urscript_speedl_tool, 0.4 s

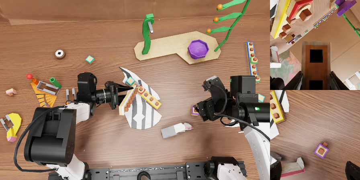R 257 715 210, -26 89 38, 89 7 44, 77. L -20 774 274, 95 23 23, -3 -64 77, 31. Camera 888, 0 94 34, 100 0 0

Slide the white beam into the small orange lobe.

speedl(in_tool([0.077, -0.049, -0.086, 0.21, 0.44, -0.51]), a=5) # right
rq_move(46) # right
speedl(in_tool([0.000, 0.000, 0.000, 0.00, 0.00, 0.01]), a=5) # left
rq_move(255) # left
